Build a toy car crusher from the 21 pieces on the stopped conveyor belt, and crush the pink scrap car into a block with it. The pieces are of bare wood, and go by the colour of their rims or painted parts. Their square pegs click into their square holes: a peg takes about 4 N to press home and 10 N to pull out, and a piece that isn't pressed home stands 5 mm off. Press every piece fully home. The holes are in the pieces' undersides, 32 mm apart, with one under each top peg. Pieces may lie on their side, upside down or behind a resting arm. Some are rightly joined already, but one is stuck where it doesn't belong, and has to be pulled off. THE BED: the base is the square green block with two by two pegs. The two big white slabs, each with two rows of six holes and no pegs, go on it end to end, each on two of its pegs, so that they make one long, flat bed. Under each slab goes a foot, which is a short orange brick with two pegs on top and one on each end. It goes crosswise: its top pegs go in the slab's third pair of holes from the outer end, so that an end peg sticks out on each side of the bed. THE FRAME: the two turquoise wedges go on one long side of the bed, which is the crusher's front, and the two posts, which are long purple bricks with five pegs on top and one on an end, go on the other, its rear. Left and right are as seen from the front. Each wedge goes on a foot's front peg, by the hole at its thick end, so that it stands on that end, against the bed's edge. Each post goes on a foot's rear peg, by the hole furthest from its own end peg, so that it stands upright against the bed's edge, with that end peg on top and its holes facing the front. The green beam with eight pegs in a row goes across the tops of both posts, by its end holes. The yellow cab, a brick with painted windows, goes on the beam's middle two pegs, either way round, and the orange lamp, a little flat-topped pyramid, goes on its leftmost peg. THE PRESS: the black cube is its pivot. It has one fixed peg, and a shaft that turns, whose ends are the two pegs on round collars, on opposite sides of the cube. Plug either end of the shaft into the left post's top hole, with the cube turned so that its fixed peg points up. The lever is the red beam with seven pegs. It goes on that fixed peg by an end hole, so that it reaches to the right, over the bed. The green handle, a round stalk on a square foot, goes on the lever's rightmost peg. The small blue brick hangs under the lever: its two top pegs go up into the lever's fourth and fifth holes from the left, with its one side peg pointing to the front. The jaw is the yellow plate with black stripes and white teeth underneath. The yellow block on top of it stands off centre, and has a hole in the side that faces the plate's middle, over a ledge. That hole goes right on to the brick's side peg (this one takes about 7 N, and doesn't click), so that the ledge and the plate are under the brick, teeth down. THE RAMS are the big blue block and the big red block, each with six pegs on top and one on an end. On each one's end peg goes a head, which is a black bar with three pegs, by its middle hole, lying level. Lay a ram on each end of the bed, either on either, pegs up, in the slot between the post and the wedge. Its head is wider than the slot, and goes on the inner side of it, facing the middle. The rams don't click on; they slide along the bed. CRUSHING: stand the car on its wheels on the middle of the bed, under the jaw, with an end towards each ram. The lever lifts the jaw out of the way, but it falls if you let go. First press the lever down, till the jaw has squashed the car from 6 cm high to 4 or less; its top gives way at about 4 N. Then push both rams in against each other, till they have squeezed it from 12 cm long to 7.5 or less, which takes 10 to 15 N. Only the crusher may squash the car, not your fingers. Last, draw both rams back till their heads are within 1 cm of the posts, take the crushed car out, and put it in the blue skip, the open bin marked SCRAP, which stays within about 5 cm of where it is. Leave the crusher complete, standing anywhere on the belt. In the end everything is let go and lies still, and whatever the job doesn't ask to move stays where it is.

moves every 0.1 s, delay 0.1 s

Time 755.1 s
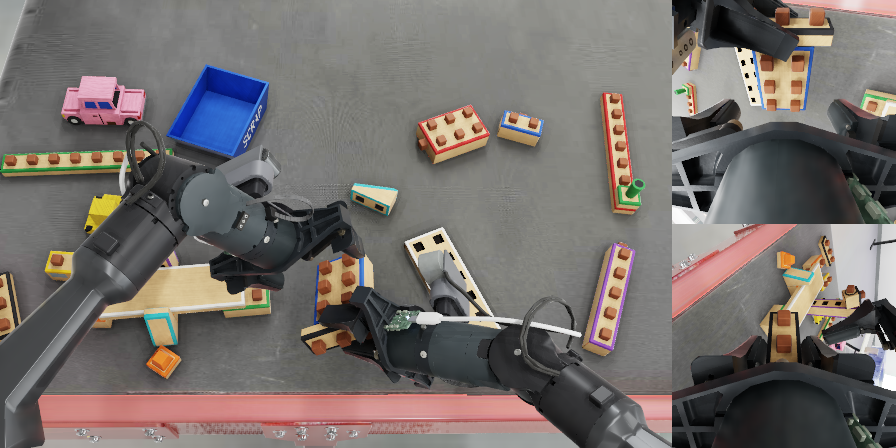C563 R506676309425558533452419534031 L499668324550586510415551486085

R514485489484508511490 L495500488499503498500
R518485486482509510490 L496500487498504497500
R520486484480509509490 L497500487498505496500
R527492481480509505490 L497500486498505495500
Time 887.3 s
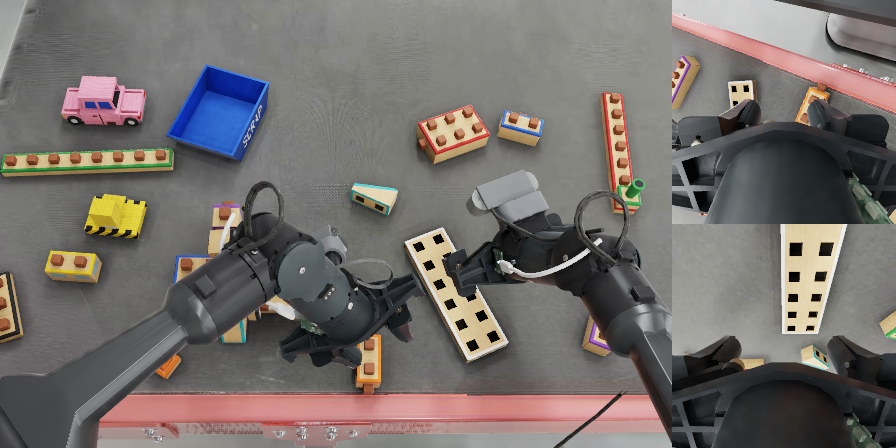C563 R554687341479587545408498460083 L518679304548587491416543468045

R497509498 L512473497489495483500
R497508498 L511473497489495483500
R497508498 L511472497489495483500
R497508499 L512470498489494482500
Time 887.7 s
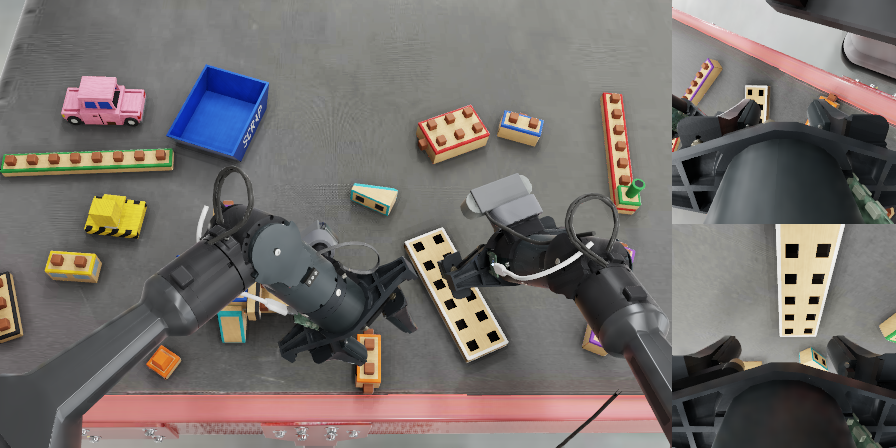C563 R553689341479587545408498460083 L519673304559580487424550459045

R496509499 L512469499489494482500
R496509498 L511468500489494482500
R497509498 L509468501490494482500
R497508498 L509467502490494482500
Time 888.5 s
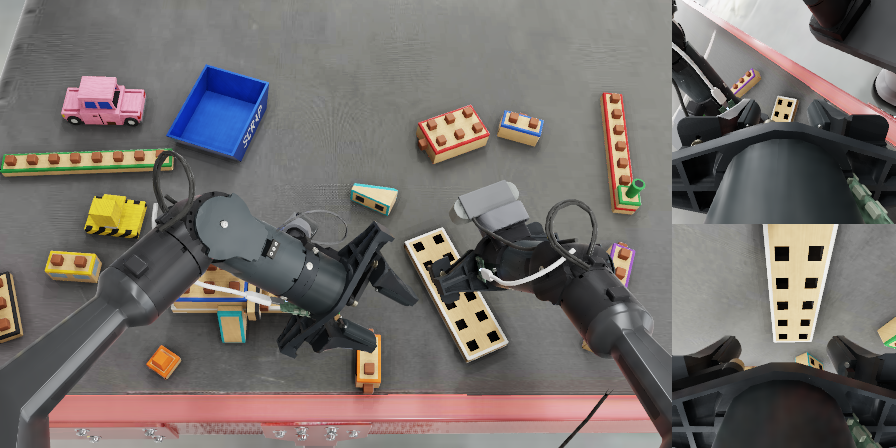C563 R550693340479587545408498460083 L519661307579560487445560442045

R496510499 L498455512489490476500
R497508499 L500462509491492480500
R497507499 L499467508491493482500
R498506498 L499470507492493483500
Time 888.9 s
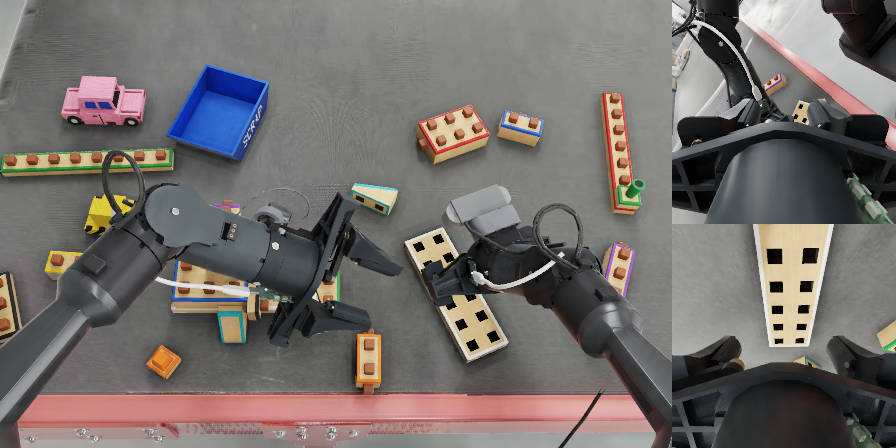C563 R548695341479587545408498461083 L516653310588548492459563434045

R498506498 L499471507492493483500
R499505498 L500472507492494484500
R499505498 L501474506493496486500
R499505498 L500478505493496487500
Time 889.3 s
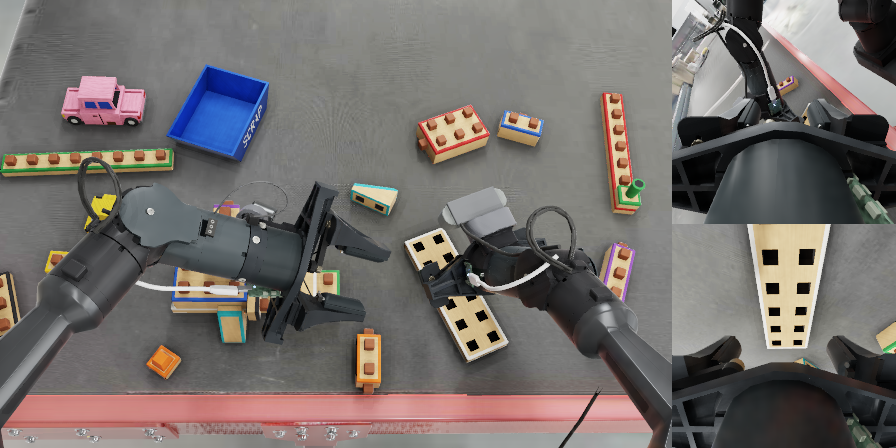C563 R547696340479587545408498461083 L514650312591541496468564430045

R498506498 L500481505493496487500
R498506498 L499483505492495487500
R498506498 L499483505492495488500
R499504498 L501482504493496489500
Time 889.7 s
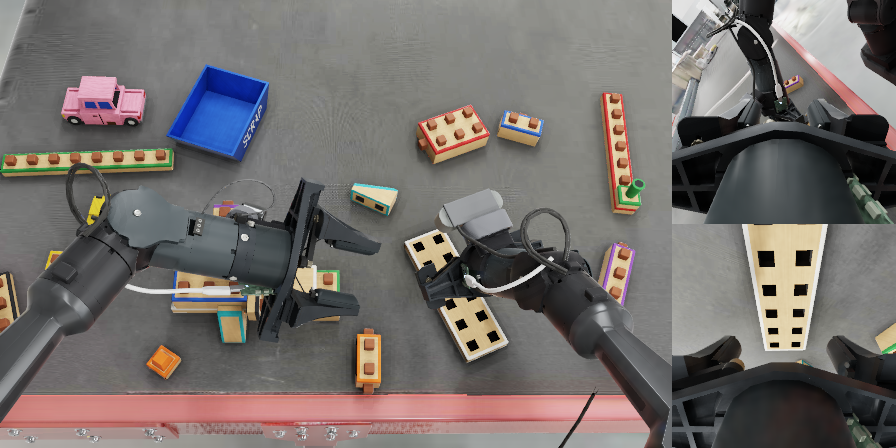C563 R547697340479587544408498461083 L513651313592538499473563427045

R500503498 L503481503494498489500
R501503498 L505481502495498489500
R501503498 L505481501495499490500
R501502498 L505481501495499490500
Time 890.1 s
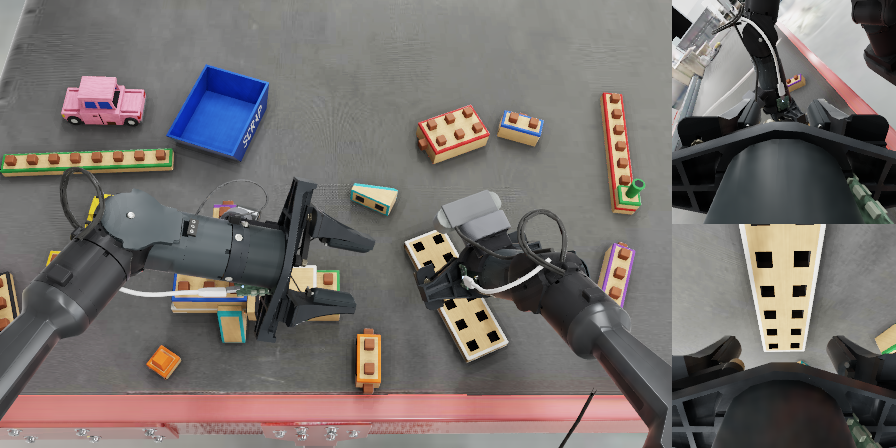C563 R546697340479587544408498461083 L512651314593537500475562426045

R501502498 L505481501495499490500
R501502498 L505481501496499490500
R501502498 L505481501495499490500
R501502498 L505481501495499490500
R501502498 L506481501495499490500
L506481501495499490500
L505481501495499490500
L505481501495499490500
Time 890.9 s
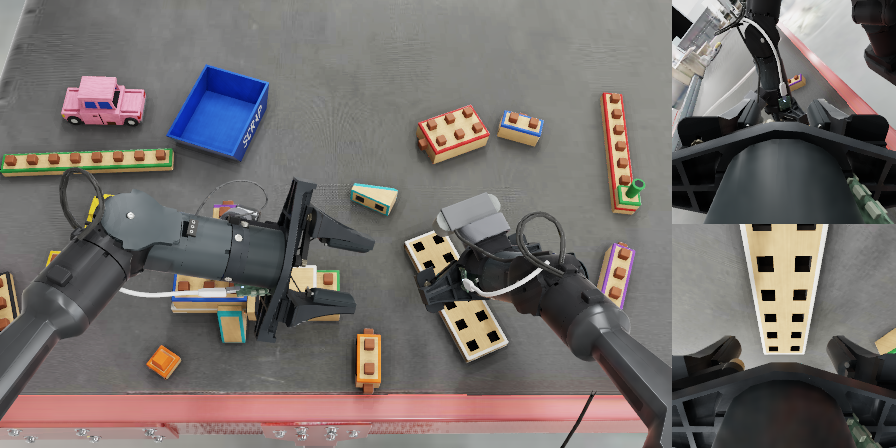C563 R547698340480587544408499460083 L512651314593537500475562426045

L506481501495499490500
L506481501495499490500
L505481501495499490500
L505481501495499490500
L506481501495499490500
L505481501495499490500
L505481501495499490500
L506481501495499490500
L506481501495499490500
L505481501495499490500
L505481501495499490500
L506481501495499490500
L506481501495499490500
L505482501495499490500
L505481501495499490500
L506481501495499490500
L506481501495499490500
L505481501495499490500
L505481501495499490500
L506481501495499490500
L505481501495499490500
L506481501495499490500
L506481501495499490500
L505481501495499490500
L505481501495499490500
L506481501495499490500
L506481501495499490500
L505481501495499490500
L505481501495499490500
L506481501495499490500
L506481501495499490500
L505481501495499490500
L506481501495499490500
L506481501495499490500
L505481501495499490500
L505481501495499490500
L506481501495499490500
L506481501495499490500
L505481501495499490500
L505481501495499490500
L506481501495499490500
L506481501495499490500
L505481501495499490500
L505481501495499490500
L506481501495499490500
L506481501495499490500
L505481501495499490500
L505481501495499490500
L506481501495499490500
L506481501495499490500
L505481501495499490500
L506481501495499490500
R499510502 L506481501495499490500
R499518504500500501500 L505481501495499490500
R499520504 L505481501495499490500
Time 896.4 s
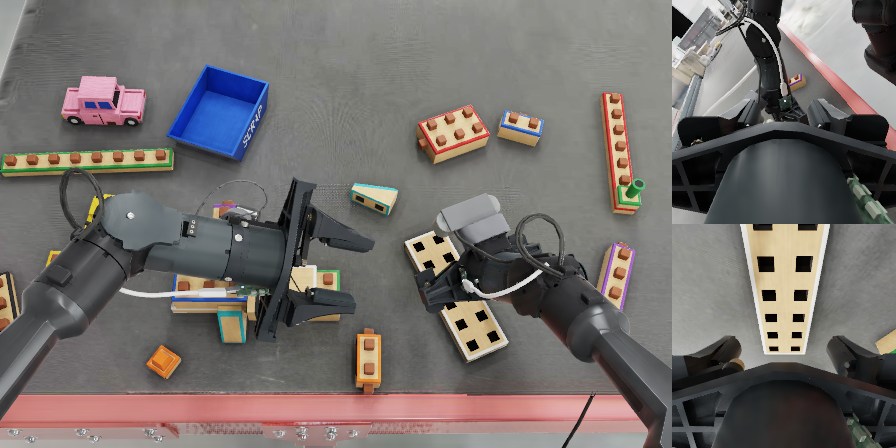C563 R547699340480587545408499460083 L512651314593537500475562426045

R499521504 L506481501495499490500
R499518505 L506481501495499490500
R499516505 L506481501495499490500
R499512503 L506481501495499490500
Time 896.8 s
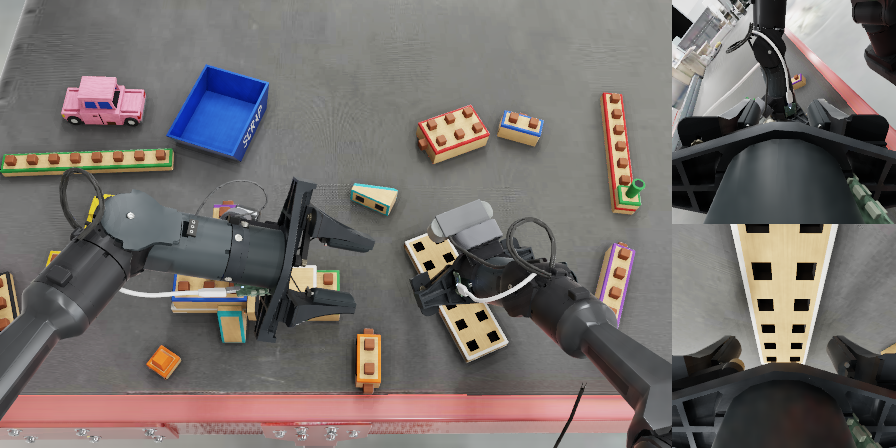C563 R546704341479587545409499459083 L512651314593537500475562426045

R499511503 L505481501495499490500
R499511503 L505483501496499491500
R499512504 L504486500497500493500
R499510503 L503488500497500493500
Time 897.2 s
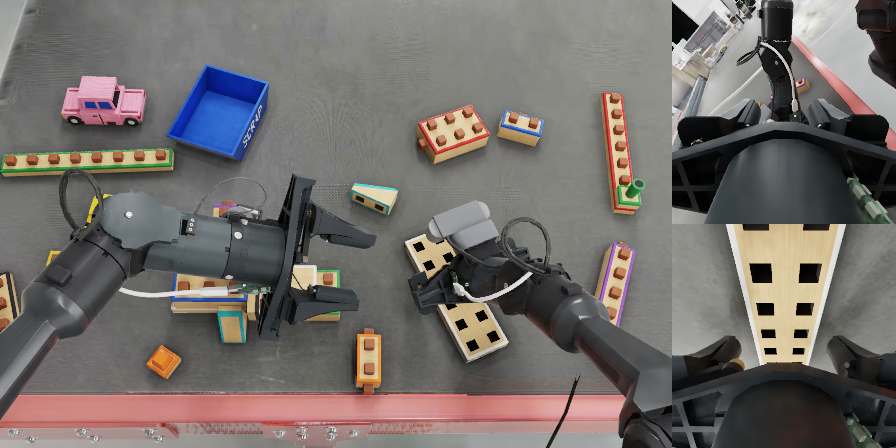C563 R546707342479587545408499460083 L512649314594534501478562425045

R499509503 L503488500497500494500
R499509503 L503488500497500494500
R499507502 L503488500497500494500
R499505501 L503489500497500494500
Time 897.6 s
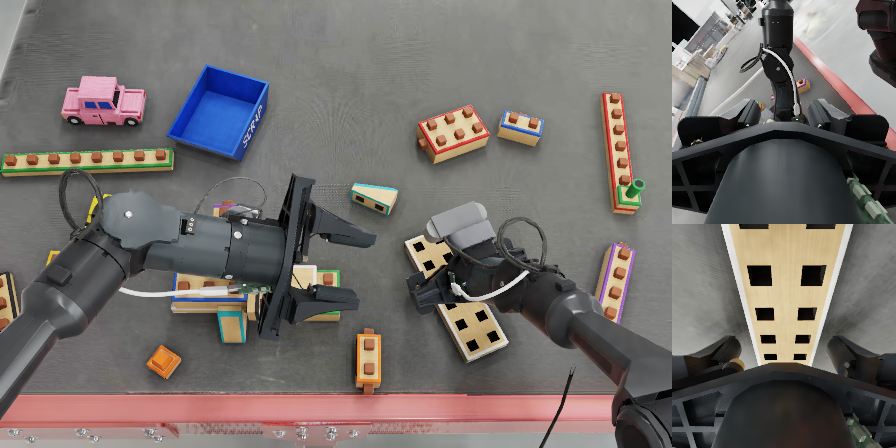C563 R545709343479587545408499460083 L512649314594534501478562425045

R499503500 L503488500497500494500
R499503500 L503488500497500494500
R499503500 L504489500497500494500
R500503500 L503489500497500494500
R499503500 L503488500497500494500
R499503500 L503488500497500494500
R500503500 L504489500497500494500
R500503500 L504489500497500494500
R499503500 L503488500497500494500
R500503500 L503489500497500494500
R500503500 L504488500497500494500
R499505500 L504488500497500494500
R499506501 L503488500497500494500
R499506501 L503489500497500494500
R499505500 L504489500497500494500
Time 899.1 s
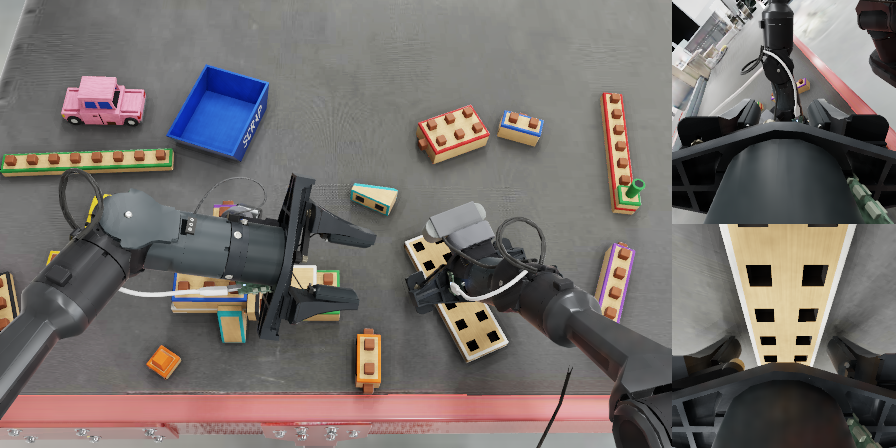C563 R545710344479587545408499460083 L512649314594534501478562425045

R499504500 L504489500497500494500
R499503499 L503488500497500494500
R499503499 L503488499497500494500
R499503499 L504489499497500494500
R499503499 L504489500497500494500
R499503499 L503489500497500494500
R499503499 L503488500497500494500
R499503499 L503489500497500494500
R499503499 L503489500497500494500
R500503499 L504488500497500494500
R500503499 L504489500497500494500
R500503500499500500460 L503488500497500494500
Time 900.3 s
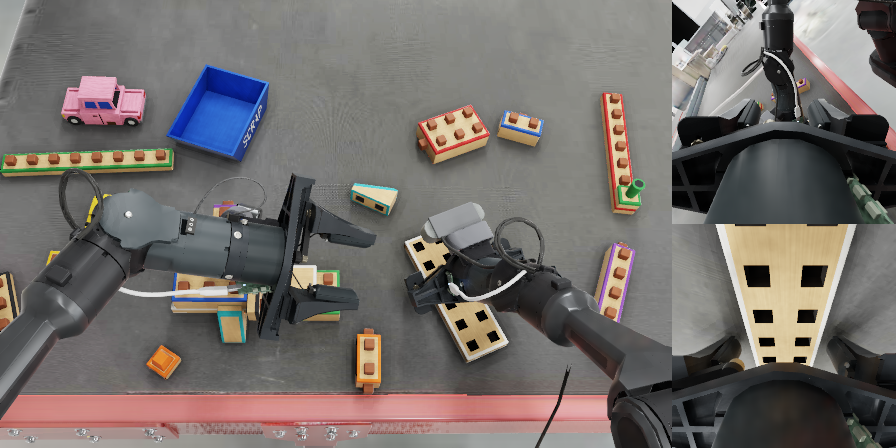C563 R545710344479587545408499460083 L512649314594534501478562425045

R500503500498500500460 L503488500497500494500
R500503500499500500460 L504489499497500494500
R500503500499500500460 L504489499497500494500
R500503500499500500460 L503489500497500494500
